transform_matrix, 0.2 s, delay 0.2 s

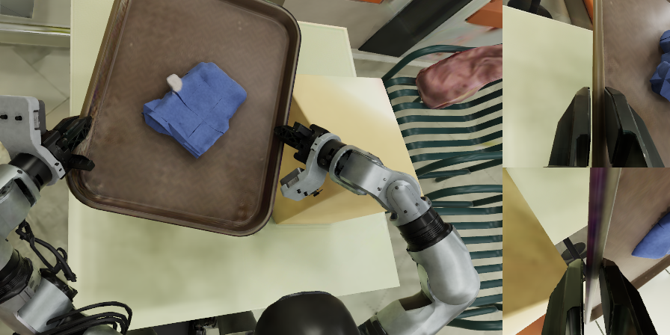R 374 -68 322, 61 35 -71, 11 85 51, 9. L 371 247 304, 80 -47 -37, -24 -82 52, 9. Camera 136 212 870, 28 -36 -89, -6 -93 35
right matrix: -0.786 0.111 0.608 0.374 0.389 0.854 0.347 -0.068 -0.480 0.509 -0.714 0.322; gripper: 0.009
left matrix: 0.545 -0.245 0.802 0.371 0.324 -0.821 -0.471 0.247 0.773 0.516 -0.368 0.304; gripper: 0.009

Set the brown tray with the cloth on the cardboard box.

right matrix: -0.751 0.142 0.645 0.375 0.449 0.825 0.342 -0.087 -0.484 0.547 -0.683 0.344; gripper: 0.000
left matrix: 0.590 -0.252 0.767 0.383 0.286 -0.823 -0.491 0.225 0.755 0.509 -0.413 0.305; gripper: 0.000
